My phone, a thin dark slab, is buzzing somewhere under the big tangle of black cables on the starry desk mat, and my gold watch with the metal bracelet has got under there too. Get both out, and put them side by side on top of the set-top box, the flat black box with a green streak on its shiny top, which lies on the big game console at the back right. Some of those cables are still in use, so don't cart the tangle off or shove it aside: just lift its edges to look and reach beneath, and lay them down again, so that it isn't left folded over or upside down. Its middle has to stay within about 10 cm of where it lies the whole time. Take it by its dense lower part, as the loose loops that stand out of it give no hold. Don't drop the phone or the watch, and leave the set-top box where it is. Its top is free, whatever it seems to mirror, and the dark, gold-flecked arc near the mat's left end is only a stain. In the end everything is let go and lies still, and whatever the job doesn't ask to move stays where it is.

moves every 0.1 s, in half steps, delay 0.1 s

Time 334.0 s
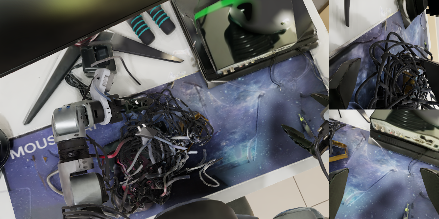C581 R561669279443560557572503569082e585664220 L485700289582548532555418482074e458664238

L498508499
L501508498
L501508498
L500510500
L499510497
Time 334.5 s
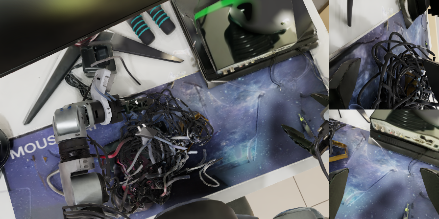C581 R561669279443560557572503569082e585664220 L485701289582548532555418482074e458664238

L499510497
L500506500
L500510500
L501508498
L498508499
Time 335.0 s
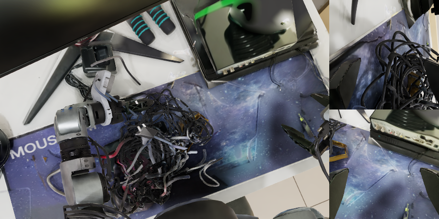C581 R561669279443560557572503569082e585664220 L485703289582547532554418482074e459664238

L499510497
L499514497
L499514497
L497516497
L500500500500500500500
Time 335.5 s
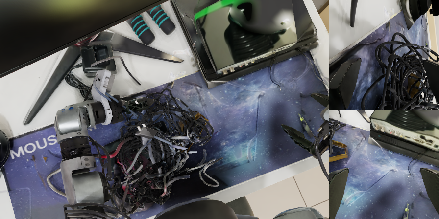C581 R561669279443560557572503569082e585664220 L485703289583546533553418481073e459664238

hold
hold
hold
L508504497
L519504497
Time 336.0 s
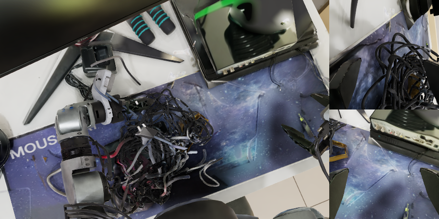C581 R561669279443560557572503569082e585664220 L485703289582547533554418480073e459665238

L528504495
L533504495
L534504493
L525504493
L522504494
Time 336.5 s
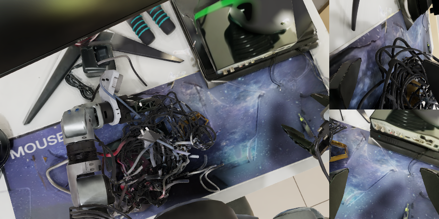C581 R561669279443560557572503569082e585664220 L490703289582547533555419480073e461668236

L522504494
L523504493
L523504493
L522502494
L516502494
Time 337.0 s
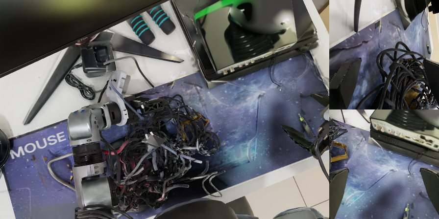C581 R561669279443560557572503569082e585664220 L493703289581548534556420480073e463670236

L516504494
L518504493
L518504493
L517504492
L517504492
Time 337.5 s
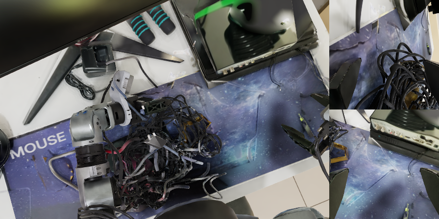C581 R561669279443560557572503569082e585664220 L495703289581548534556420480073e464671235

L517504492
L517504492
L517504492
L517504492
L517504492
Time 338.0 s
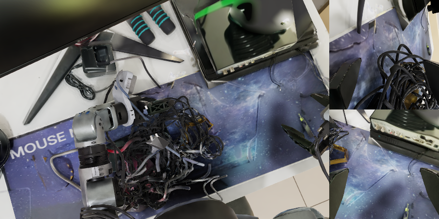C581 R561669279443560557572503569082e585664220 L497703289581548534556420480073e465672235

L517504492
L517504490
L517504490e496504494
L517504490e495502496
L519502491495504496500
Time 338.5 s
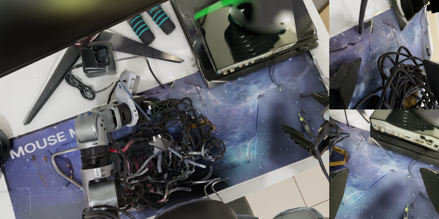C581 R561669279443560557572503569082e585664220 L499703289581548534556419480073e466672235

L512504492
L510504493
L510502493
L510502493
L505504493
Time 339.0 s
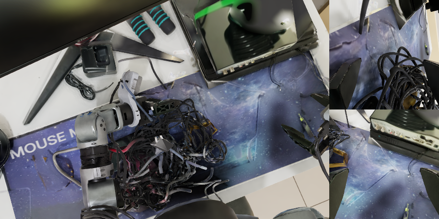C581 R561669279443560557572503569082e585664220 L500703288581547534555419480073e465672235

L502504495
L502502495
L502502496
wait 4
L503502497503510503509
L507500494508520506509
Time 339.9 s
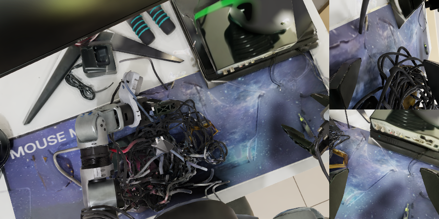C581 R561669279443560557572503569082e585664220 L501702287583546530553418478078e465671236

L509500495513530510505
L508498497518534514500
L510498498520538515500
L510498498522538514500
L512500499524538510500
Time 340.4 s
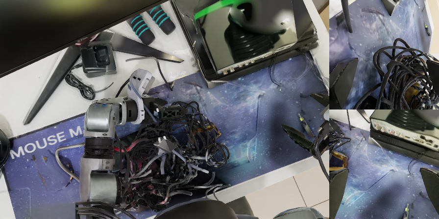C581 R561669279443560557572503569082e585664220 L504703285585550514551424459081e465667239

L514502497526538509500
L514506497526534509500
L513508495526532509500
L510506498521526507500
L507504499517520505500
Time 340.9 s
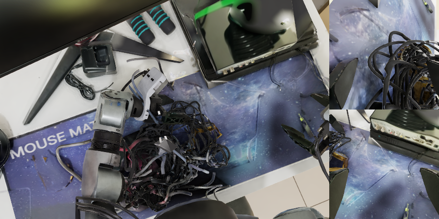C581 R561669279443560557572503569082e585664220 L507704283585552501541434437081e466665241

L501504503511510505500
L498502505507504505500
L496500505505502504500
L496500505
L496500505
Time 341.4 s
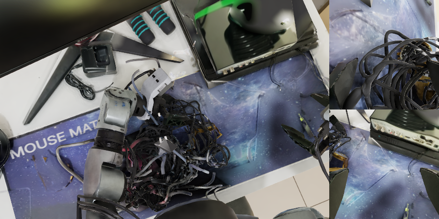C581 R561669279443560557572503569082e585664220 L508704283585553499539436434081e467665242

L495500507
L496500505
L496500505
L496500505
L498500505
L498498505504500502460
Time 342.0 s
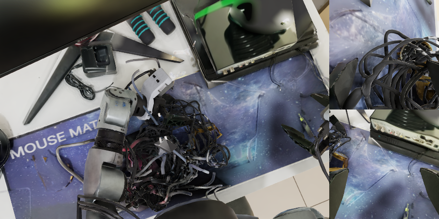C581 R561669279443560557572503569082e585664220 L508704283585553499539436433081e467664242

L494498508504500502460
L499490506503502499460
L498488510503500499460
L497488512504500500463
L497490512504500500476
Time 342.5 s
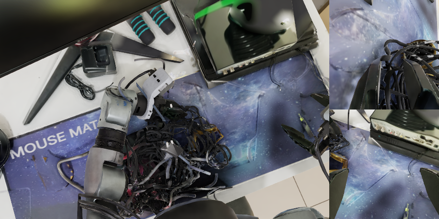C581 R561669279443560557572503569082e585664220 L508704283584554497538436433016e468664242

L494494513504498502485
L497488512504500500489
L500486511504500500489
L499486513505502498490
L500486511
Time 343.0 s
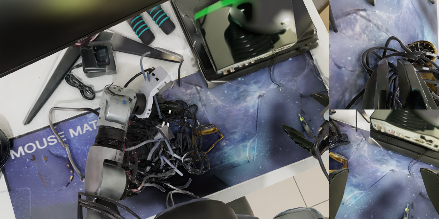C581 R561669279443560557572503569082e585664220 L507704284584554498540436434011e468663243

L497488512506500501490
L500488511506500501490
L499490508506500501490
L499490508
L499490508
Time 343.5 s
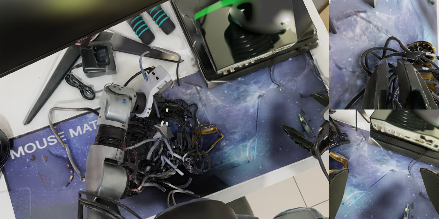C581 R561669279443560557572503569082e585664220 L507703284584555498540437433011e468663243

L499492508
L499492506
L499494506
L501496503
hold
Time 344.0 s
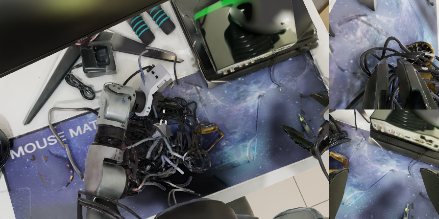C581 R561669279443560557572503569082e585664220 L507703285584555500540438433011e468662243

hold
hold
hold
hold
L497480492510500493490
L492458483518500488490
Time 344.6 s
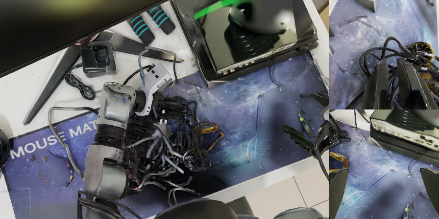C581 R561669279443560557572503569082e585664220 L506702284584554502540440431011e465664240

L493434475526502481490
L501416472530502476490
Re508484486 L503414464535502476490
Re512482483 L502416455535502474490
R486508496500488500463 L504422445535502474490
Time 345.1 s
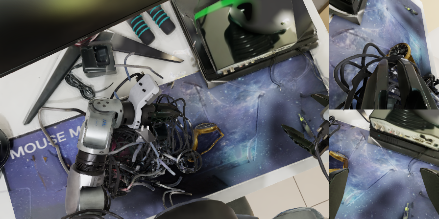C581 R561669278444560556572503569082e585664219 L504689278590542512534451420011e457671230

R476518496501480498463 L506428437537502475490
R459542489497462492477 L507434429537502475490
R448558484496452489495e508482491 L506436426537502475490
R436566481494442489500e514478502 L505434428537502475490
R428566480496438489500 L504436425536502477491
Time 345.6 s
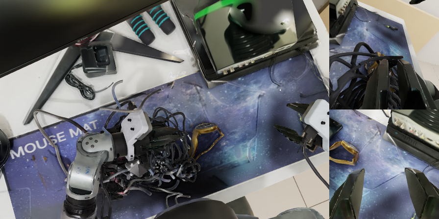C581 R552677276434565538550501587045e586662219 L504678264595522522528467410010e454678213

R421564481500440491500 L504442430534502478491
R422564483504444491500 L504448436532504481491
R421558485508448492500 L505458454524504484491
R423554486510452493500 L504468465518504488491
R434546486509462495500 L504482480510504491491
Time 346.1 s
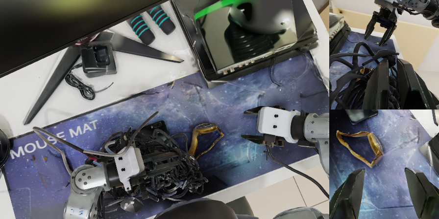C581 R534691273428569508505494600045e586662227 L504669252597507525526483405010e456681201

R444540489507468494500 L504488486505504493491
R460530491503478497500 L504492491501504494491
R470522493503484499500 L504496491500502496491
R485512494500494500500 L504496491500504496491
R493504497 L504496491
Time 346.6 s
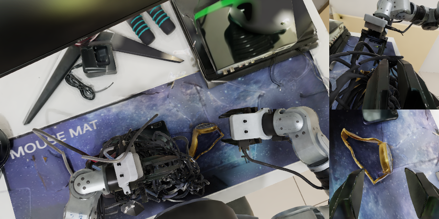C581 R527696271430572499490492599045e584664233 L504668251597506524525484404010e456682199

R496498498 L502496495
R496496500 L502498496
R496496500
R496496500
R496496500
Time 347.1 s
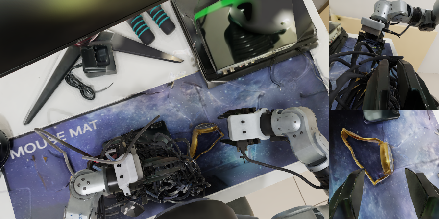C581 R527696272431572500490491599045e584664233 L504667251597504523524484404010e456682199

R498498499
hold
hold
hold
hold
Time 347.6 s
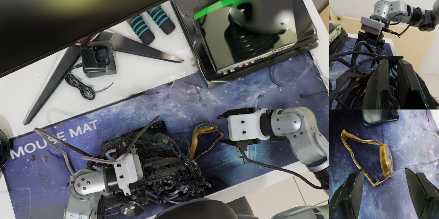C581 R526696271430571499490491599045e584665234 L504667251597504523524484404010e456682199

R489512500
R478522499500502500500
R471528501
R471530501500504500500
R476528500
R478524499
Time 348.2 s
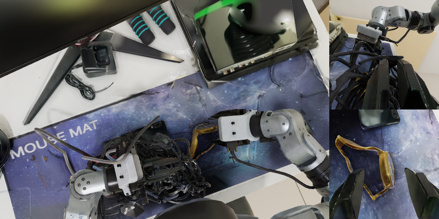C581 R521701271429570500492492599045e582667235 L504668251597504523523484404010e456682199

R482520501
R482520501
R488512501501500498460
R493504501501500498460
R497500501503500499469
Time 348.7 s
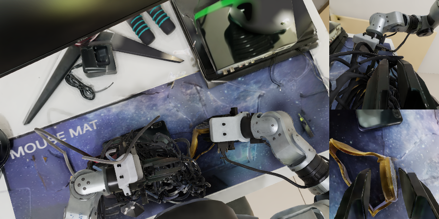C581 R518704271429571501493492599016e580669235 L504668251597504523523484404010e456682199

R498498499502500501484
R498498499502500501484
R498498499500498500484
hold
hold
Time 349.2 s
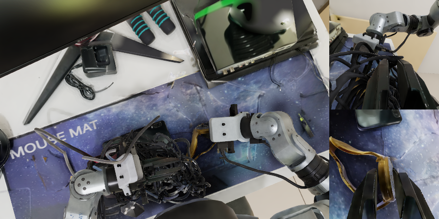C581 R518704271430571501493491599016e580669235 L504668251597504523523484404010e456682199

hold
hold
R508478508500500504490
R516458514501500507490
R527428527501500512490
R534414532500498515490
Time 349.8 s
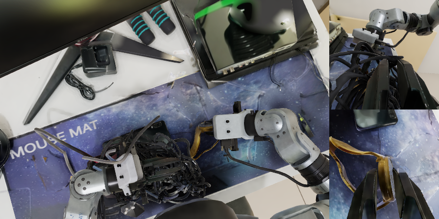C581 R521699273428569501492491599016e581667236 L504668251597504523523484404010e456682199

R545404548500518520490
R552398562503540523490
R560400577502556525490
R563402585504560526490
R565422596504564517490
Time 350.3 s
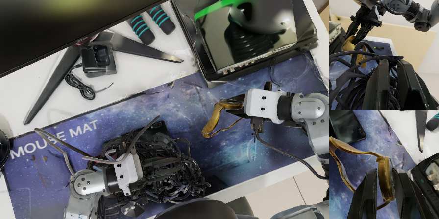C581 R533677289421556526524490596016e583663238 L504668251597504523523484404010e456682199

R565440601500568509490
R564468602496570500490
R565486605493572497490
R566500608490572493490
R566510608489572491490
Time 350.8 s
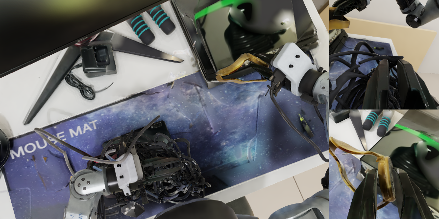C581 R543670310440555557564492576016e580661247 L504668251597504523523484404010e456682199

R569512607487572490490
R570512605488570488490
R562522588483564488490
R555530574481556488490
R542532553481544488490
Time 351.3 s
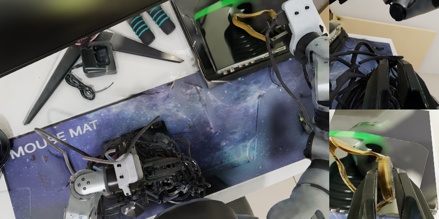C581 R554672333477565572593492536016e570656261 L504668251597504523523484404010e456682199

R534530541481534488490
R525526524486522492490
R517522516492514492490
R511516509498506495490
R505506509
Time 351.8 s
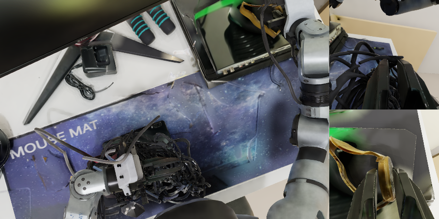C581 R557679336489573568596491525016e564653266 L504668251597504523523484404010e456682199

R504502506
R503500503
hold
hold
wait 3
R504500502501502498521
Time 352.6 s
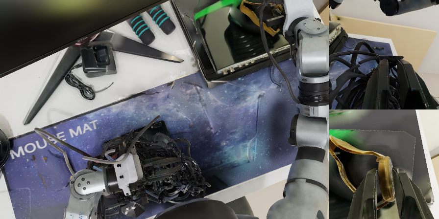C581 R557679337490572569596490525017e564654266 L504668251597504523523484404010e456682199

R502500501501502498521
R500498500500500500516
R500496500
R501474494510498502500
R501452487520498504500
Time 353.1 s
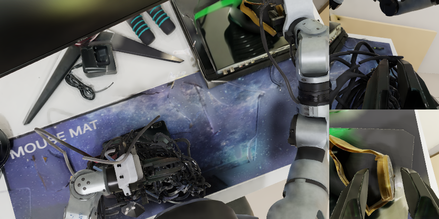C581 R558678336491571570596489524035e566655264 L504668251597504523523484404010e456682199

R491446470524486510540
R481448459523476512540
R463468436516456514532
R448484420511440516513
R440492408506432516500
